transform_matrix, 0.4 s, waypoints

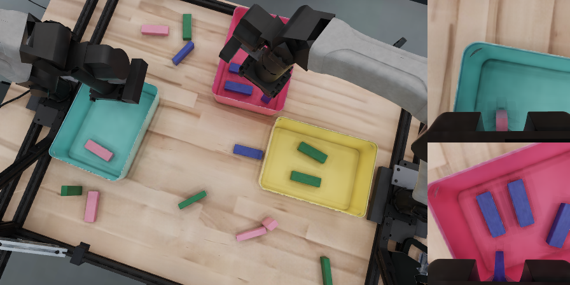R 146 -61 72, 5 14 -99, 96 -29 1, 12. L 31 313 27, 4 -30 -95, -99 -13 0, 12. Camera -119 1 710, 16 5 -99, 31 -95 0
right matrix: 0.290 0.956 0.050 0.146 0.945 -0.294 0.142 -0.061 0.150 0.006 -0.989 0.072; gripper: 0.012
left matrix: 0.121 -0.992 0.039 0.031 -0.947 -0.127 -0.295 0.313 0.298 -0.001 -0.955 0.027; gripper: 0.012

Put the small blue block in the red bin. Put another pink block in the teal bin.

right matrix: 0.286 0.957 0.049 0.145 0.945 -0.291 0.147 -0.059 0.155 0.004 -0.988 0.073; gripper: 0.000
left matrix: 0.122 -0.992 0.040 0.031 -0.947 -0.128 -0.295 0.313 0.298 -0.001 -0.955 0.027; gripper: 0.000
